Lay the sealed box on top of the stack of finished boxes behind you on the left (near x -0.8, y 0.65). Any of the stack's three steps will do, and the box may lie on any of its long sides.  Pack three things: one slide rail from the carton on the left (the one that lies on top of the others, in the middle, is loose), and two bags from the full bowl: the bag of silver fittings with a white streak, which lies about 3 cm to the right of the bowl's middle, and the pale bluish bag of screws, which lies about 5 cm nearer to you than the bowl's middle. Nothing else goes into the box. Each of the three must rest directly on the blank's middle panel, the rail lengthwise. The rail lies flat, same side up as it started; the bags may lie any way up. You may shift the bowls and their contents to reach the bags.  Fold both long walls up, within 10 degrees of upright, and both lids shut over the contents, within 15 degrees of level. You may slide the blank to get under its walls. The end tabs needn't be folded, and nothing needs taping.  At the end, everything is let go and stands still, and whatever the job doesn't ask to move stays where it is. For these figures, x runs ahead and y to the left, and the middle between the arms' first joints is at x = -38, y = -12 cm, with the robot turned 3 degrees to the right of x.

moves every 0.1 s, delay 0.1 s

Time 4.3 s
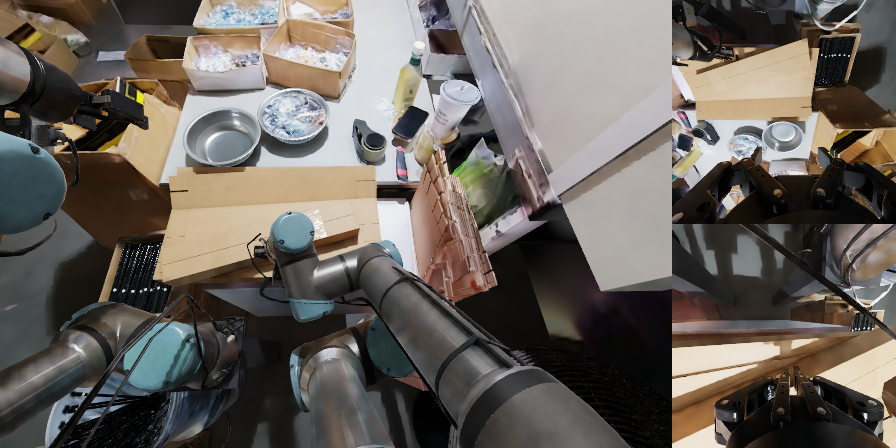C564 R462683316471594517404471498005 L407593347500588547400501498088

R499503524502501504495
R499501524502501504500
R499500526502501504500
R499498528503501504500
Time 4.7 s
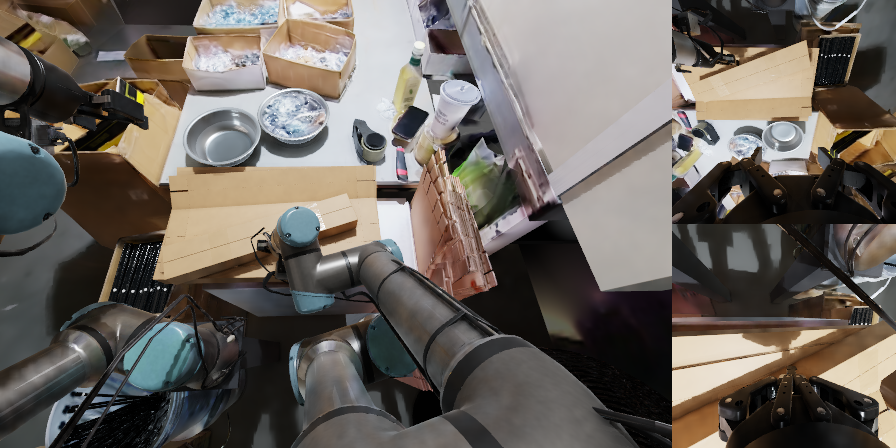C564 R462685320469593518405468498000 L407593347500588547400501498088

R499498528503501504500
R499498528503501504500
R499498529503501504500
R499498525502501504500
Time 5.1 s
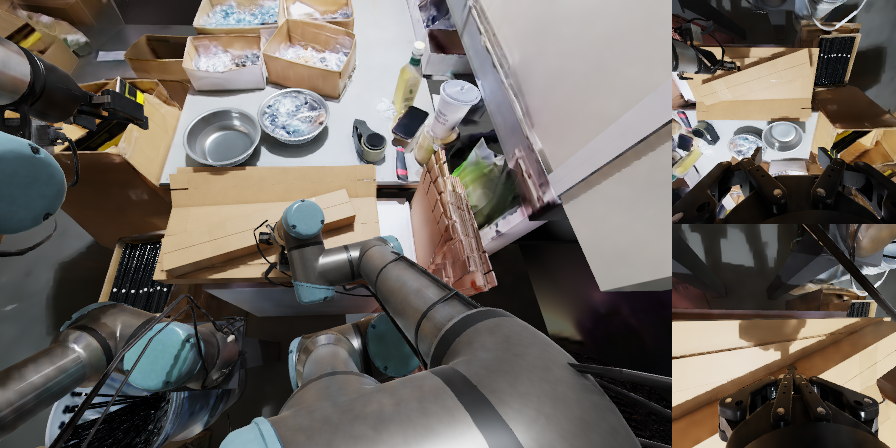C564 R462685326466592520406465498000 L407593347500588547400501498088

R499498525502501504500
R500498525502501504500
R500498527503501504500
R500498528503501504500
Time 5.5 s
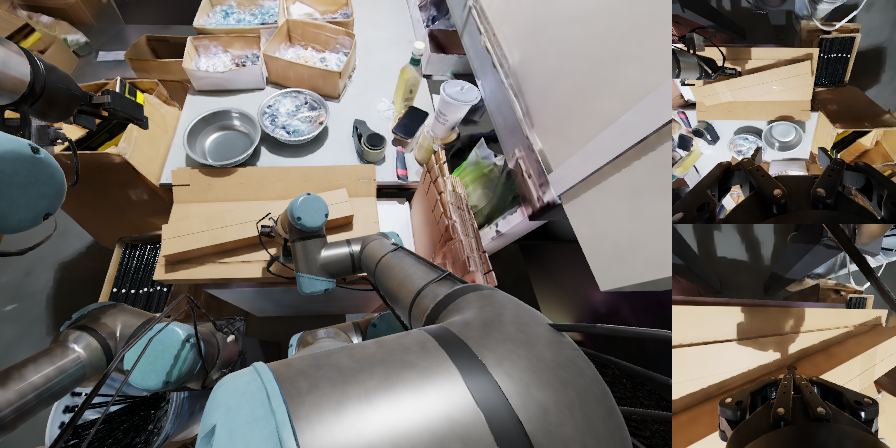C564 R461685331463590521407462498000 L407593347500588547400501498088

R500497529503501504500
R499498529503501504500
R499498529503501504500
R500498525502501503500
